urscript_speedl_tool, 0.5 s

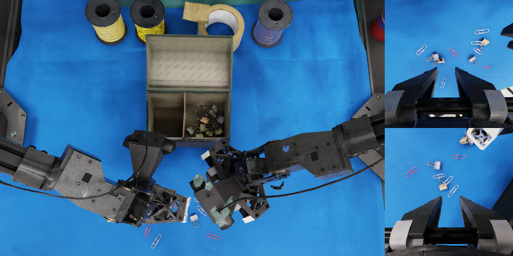R 62 710 33, -40 89 -20, -56 -7 83, 24. L -52 704 9, 21 98 1, 96 -21 -18, 27. Camera 781, 2 97 23, 100 -2 0

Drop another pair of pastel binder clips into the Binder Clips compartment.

speedl(in_tool([-0.006, -0.016, 0.036, 0.15, 0.03, -0.03]), a=5) # right
rq_move(154) # right
speedl(in_tool([-0.020, -0.010, 0.032, 0.26, -0.04, -0.23]), a=5) # left
rq_move(138) # left
